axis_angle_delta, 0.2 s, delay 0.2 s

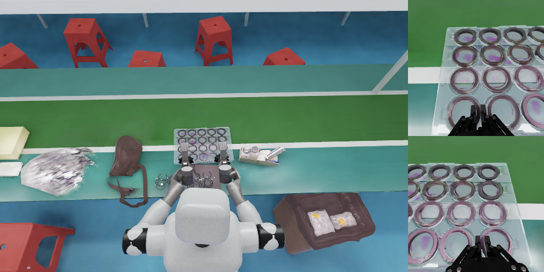R 549 -131 21, 77 2 -64, 2 -100 0, 7. L 542 82 21, 76 1 -64, 2 -100 1, 7. Camera -149 9 1359, 53 -3 -85, -3 -100 1

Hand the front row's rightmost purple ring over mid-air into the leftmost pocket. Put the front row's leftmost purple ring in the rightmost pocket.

right position: 0.0 0.0 0.1; rotation: 0.35 -0.93 -0.13 0.1; gripper: 0.0
left position: 0.0 0.1 0.2; rotation: 0.99 -0.03 -0.12 0.4; gripper: 0.0
